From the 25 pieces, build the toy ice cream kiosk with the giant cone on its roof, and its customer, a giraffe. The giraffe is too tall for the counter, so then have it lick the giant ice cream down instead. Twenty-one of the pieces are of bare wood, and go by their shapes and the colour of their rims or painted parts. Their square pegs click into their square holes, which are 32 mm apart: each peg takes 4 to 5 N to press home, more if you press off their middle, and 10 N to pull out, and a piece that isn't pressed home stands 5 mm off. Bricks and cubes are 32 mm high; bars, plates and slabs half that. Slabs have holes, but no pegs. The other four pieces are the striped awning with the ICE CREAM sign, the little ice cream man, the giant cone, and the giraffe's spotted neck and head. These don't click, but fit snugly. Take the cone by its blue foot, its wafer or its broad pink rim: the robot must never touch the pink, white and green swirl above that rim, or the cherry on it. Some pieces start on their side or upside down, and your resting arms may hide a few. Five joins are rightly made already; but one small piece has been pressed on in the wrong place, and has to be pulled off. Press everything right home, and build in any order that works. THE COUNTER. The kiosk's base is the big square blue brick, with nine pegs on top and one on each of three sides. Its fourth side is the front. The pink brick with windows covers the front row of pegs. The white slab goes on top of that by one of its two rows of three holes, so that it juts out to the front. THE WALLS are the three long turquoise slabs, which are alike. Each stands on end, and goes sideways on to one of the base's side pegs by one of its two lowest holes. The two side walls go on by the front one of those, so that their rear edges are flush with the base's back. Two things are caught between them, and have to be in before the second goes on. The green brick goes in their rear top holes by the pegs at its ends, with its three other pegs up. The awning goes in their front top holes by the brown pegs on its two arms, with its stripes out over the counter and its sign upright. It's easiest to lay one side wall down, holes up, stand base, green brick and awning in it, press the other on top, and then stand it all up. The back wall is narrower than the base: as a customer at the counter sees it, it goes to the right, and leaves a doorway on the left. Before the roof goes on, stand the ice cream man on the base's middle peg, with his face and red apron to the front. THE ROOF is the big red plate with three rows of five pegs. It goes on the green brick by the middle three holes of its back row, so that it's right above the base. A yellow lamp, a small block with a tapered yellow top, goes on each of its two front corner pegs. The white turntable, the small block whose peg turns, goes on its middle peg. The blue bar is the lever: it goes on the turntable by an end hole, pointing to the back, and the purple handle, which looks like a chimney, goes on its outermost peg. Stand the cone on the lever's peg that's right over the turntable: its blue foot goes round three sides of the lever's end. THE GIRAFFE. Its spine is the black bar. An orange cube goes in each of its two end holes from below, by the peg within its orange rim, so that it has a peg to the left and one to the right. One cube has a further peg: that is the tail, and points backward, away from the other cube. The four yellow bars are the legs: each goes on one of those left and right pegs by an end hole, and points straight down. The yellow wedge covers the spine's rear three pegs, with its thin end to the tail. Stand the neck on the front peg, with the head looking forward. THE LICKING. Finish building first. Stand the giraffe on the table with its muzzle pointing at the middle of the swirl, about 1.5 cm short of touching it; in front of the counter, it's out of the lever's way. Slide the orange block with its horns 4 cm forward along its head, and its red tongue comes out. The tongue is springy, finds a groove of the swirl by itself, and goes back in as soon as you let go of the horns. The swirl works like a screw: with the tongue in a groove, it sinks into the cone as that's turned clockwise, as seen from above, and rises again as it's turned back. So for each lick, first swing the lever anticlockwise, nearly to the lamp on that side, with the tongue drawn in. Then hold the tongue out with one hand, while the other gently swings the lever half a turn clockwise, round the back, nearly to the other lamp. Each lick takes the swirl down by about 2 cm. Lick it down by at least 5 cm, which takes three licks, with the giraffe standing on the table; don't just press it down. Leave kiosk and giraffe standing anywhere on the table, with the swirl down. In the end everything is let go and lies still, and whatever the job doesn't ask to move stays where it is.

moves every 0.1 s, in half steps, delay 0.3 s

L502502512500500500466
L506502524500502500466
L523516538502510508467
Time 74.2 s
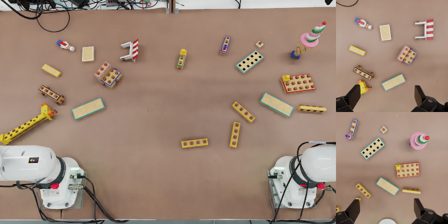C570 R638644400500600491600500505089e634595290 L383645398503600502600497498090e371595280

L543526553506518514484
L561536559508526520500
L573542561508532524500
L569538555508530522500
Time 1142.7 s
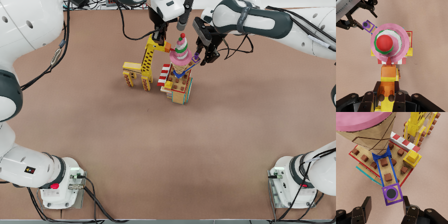C570 R528710389464592482465505594056e611604306 L487666381499600500474500403026e393607307

R505502448502540506500
R501502444502542506500
R499500442502544506500
R495500438502546506500
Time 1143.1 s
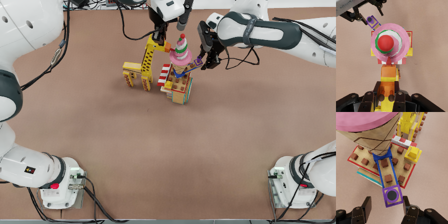C570 R529710384461592491483503599056e615600299 L487666381499600500474500403026e393607307

R493500436502548506500
R491500436502548506500
R491500436502548504500
R489502440504548502500
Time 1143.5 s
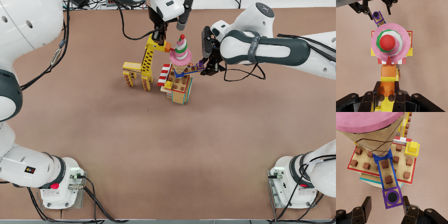C570 R529710378459591502507501600056e619597291 L487666381500600500474500403026e393607307

R489502442504548500500
R485502448504544500500
R485504452502538502500
R487504462502534502500
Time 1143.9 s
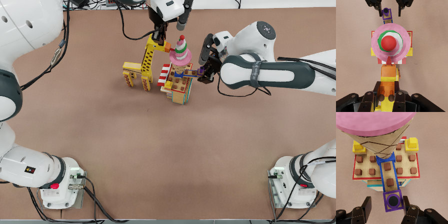C570 R528710370461591514533499595056e622595285 L487666381500600500474500403026e393607307

R490506472502532500500
R490508478502530500500
R488508480502530500500
R486508480502528500500
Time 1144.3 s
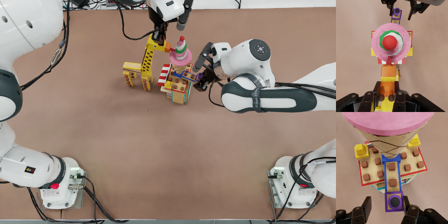C570 R525710363465591523550498586056e623595281 L487666381500600500474500403026e393607307

R484510480502530500500
R480510480502532500500
R476512480500534500500
R468512477500540500500
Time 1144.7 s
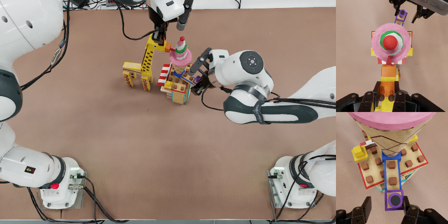C570 R523711360470591529563496577056e622595280 L487666381500600500474500403026e393607307

R460512479498544498500
R448508483498548498500
R440508487498548498500
R434508493496548498500
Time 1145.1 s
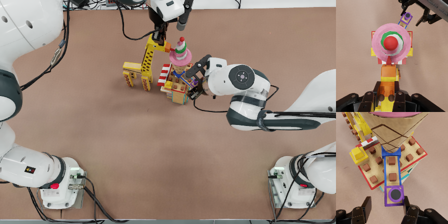C570 R521713355477590537577494563056e620595279 L487666381500600500474500403026e393607307

R430512495496548500500
R428514497494546500500
R428516495494544498500
R430516495494540498500
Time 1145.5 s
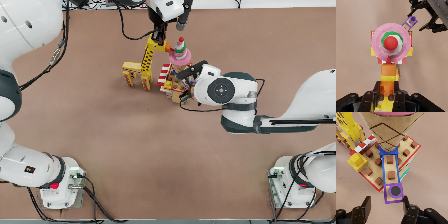C570 R516712353489589543591492540056e617596282 L487666381500600500474500403026e393607307

R430516497494538498500
R436514497492534498500
R442514499492532498500
R452516499494520498500
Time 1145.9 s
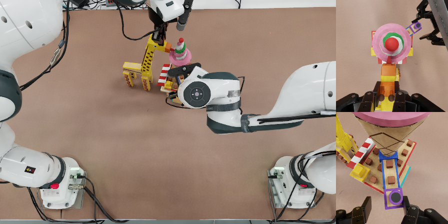C570 R509711352499589545598492518056e611598288 L487666381500600500474500403026e393607307

R458516497494516498500
R464516497494514498500
R468516497494514498500
R470516496494512498500
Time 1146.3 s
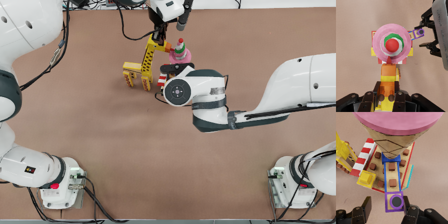C570 R504711353505590544600492505056e606601293 L487666381500600500474500403026e393607307

R478518494494504498500
R484518492494496498500
R494520492496490498500
R500518490496484498500
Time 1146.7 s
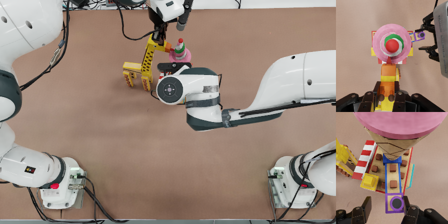C570 R502710353508590543600492499056e604602295 L487666381500600500474500403026e393607307

R500518490496484498500
R500516492496486498500
R502510496496490498500
R502508498496492498500
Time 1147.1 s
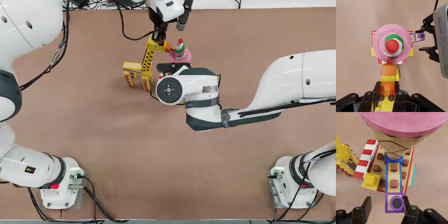C570 R501711353507590543600492501056e603603296 L487666381500600500474500403026e393607307

R502506498496492498500
R502506496496492498500
R500506496496492498500
R500506496496492498500
R500508496496492498500
R500508496496492498500
R500508496496492498500
R500508496496492498500
R500508496496492498500
R502508496496494498500
R502506494
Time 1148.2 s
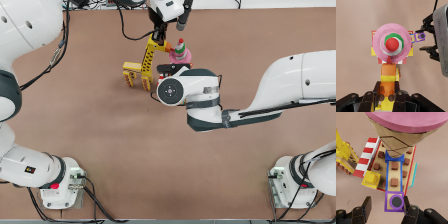C570 R502712353506590543600492503056e604603296 L487666381500600500474500403026e393607307

R500504494
R500502494
R498502494
R498502494
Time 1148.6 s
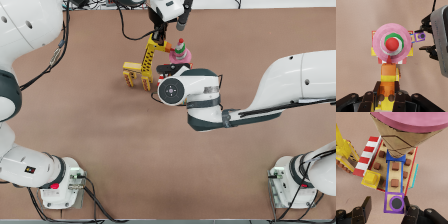C570 R502712353506590543599491506056e604603296 L487666381500600500474500403026e393607307

R498502494
R498502494
R498502494
R498502494
R500502494
R500500494
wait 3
R498492498 L496500500
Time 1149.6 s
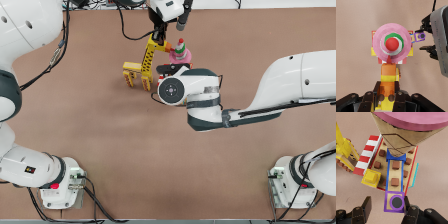C570 R502712353506591542599491506056e604603296 L487666381500600500474500403026e393607307

R498486498 L490500502
R498486498 L478500506
R498488500 L466500509
R500492500 L458500509
R500496500 L456500509
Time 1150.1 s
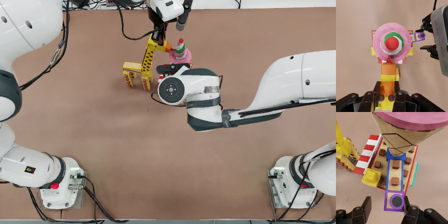C570 R502712352506591542599491506056e604602295 L486666381499600500474500403026e393607307

R504496498500496500500 L466500505
R508496498500494500500 L478500502
R516496498500486500500 L490500498
R526496498502480502500 L496500498
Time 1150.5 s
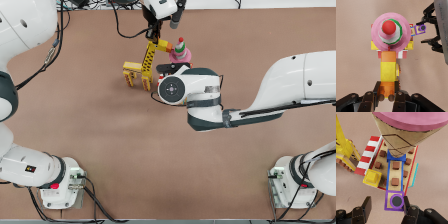C570 R502711352505591542599491507056e604602295 L480666383498600500474499404026e391605306

R538494501502472502500
R548494503502466502500
R556492507502460502500
R560492509502458502500
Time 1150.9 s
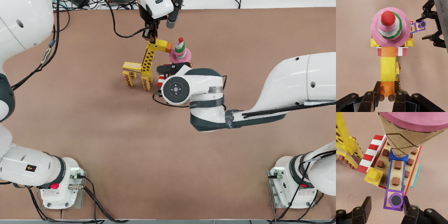C570 R502711352500591542598492517056e607601292 L479666383498600500474500404026e390605304

R564494511502456502500
R564496513502454502500
R562496515502452502500
R560498519502452502500 L504500498
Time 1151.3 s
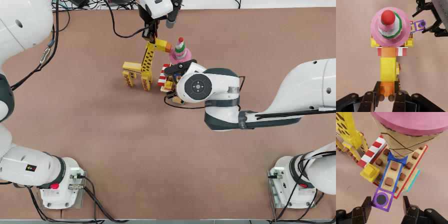C570 R509710353489591540592495538056e614597286 L478666383499600500474500403026e390604304

R554498521502452502500 L504500498
R550500523502454502500 L504500498
R540502519502458500500
R530504512502462500500
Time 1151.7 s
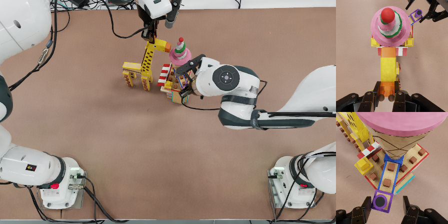C570 R517710356477591535579497561056e619595281 L478666383499600500474500403026e389604303

R522506508500464500500
R516508506498466500500
R514510506498468500500
R512512508498470498500
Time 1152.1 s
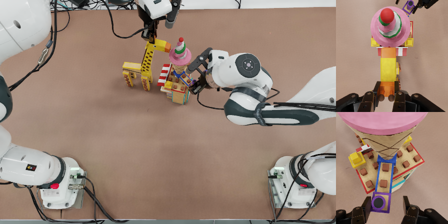C570 R523710361469590530565497576056e622595280 L478666383499600500474500403026e389604303

R510514510498468498500
R508516512498466498500
R508520518496460498500
R506524524494456498500
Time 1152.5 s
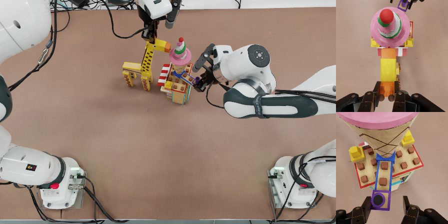C570 R526710365464590525553498585056e624595281 L478666383500600500474500403026e389604303

R497522532494452498500
R489520540492450498500
R481518546492448498500
R477518550492448498500
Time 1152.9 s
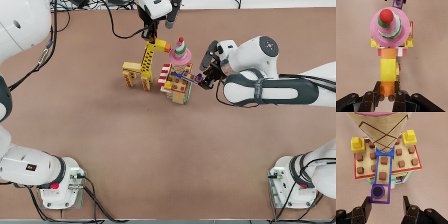C570 R531711368459590517534498594056e624595283 L478666383500600500474500403026e389604303

R475518552492448498500
R473518554492450496500
R473518554494452496500
R471518552494454496500
